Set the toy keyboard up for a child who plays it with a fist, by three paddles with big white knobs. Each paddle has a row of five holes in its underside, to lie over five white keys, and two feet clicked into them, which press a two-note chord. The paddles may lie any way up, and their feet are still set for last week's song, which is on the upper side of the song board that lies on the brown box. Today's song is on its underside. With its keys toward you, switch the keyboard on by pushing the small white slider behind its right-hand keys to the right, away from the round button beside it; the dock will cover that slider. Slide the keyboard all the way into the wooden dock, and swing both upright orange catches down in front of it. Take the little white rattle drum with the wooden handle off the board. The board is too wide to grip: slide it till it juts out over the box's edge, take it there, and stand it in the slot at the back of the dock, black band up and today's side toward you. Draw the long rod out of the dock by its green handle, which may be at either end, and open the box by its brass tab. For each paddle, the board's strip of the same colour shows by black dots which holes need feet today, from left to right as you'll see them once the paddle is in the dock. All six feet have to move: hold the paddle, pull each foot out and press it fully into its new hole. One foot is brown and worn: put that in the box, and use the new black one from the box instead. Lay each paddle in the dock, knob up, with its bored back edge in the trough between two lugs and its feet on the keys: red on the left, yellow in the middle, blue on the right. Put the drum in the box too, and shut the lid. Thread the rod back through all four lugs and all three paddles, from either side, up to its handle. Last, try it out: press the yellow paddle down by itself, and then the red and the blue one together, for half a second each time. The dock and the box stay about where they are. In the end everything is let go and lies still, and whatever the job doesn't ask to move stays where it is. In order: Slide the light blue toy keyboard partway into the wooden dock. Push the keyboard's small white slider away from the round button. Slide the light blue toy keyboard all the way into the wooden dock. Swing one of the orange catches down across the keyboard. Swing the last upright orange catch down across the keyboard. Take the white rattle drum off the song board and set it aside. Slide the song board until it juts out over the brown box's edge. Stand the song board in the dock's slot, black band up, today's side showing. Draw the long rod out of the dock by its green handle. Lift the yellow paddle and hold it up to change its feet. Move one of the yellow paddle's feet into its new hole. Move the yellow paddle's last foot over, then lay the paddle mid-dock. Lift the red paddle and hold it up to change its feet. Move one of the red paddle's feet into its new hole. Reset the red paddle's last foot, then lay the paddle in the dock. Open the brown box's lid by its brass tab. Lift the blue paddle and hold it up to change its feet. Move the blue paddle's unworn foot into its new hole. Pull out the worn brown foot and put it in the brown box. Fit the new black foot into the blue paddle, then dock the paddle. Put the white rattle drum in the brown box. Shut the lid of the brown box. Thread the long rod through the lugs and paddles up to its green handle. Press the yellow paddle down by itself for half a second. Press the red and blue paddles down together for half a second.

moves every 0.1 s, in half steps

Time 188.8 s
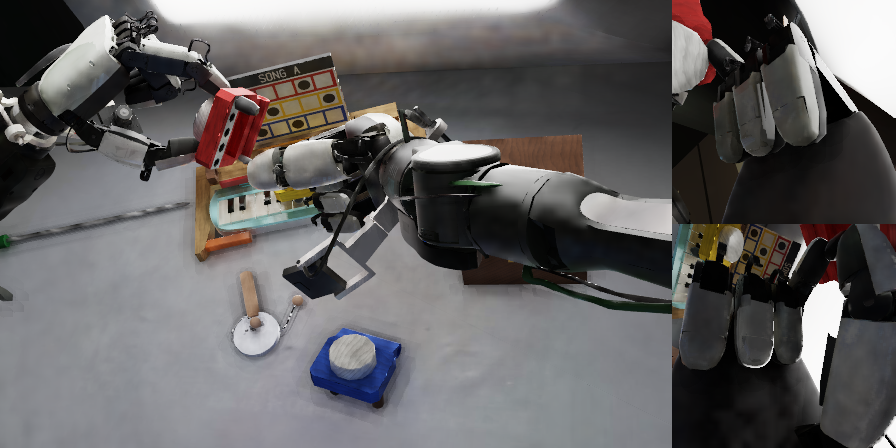C551 R452631369415469542487434426010 L440625382584525451551432553042

R480508491
R478504492496502499493
R479498497
R480494503
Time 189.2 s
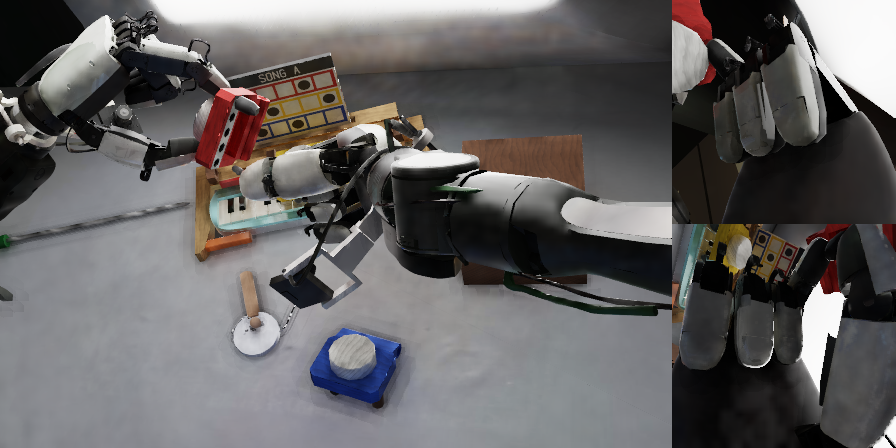C551 R450633368415472544485432428010 L440625382584525451551432553042

R483492505
R486494502
R492496503
R496498503
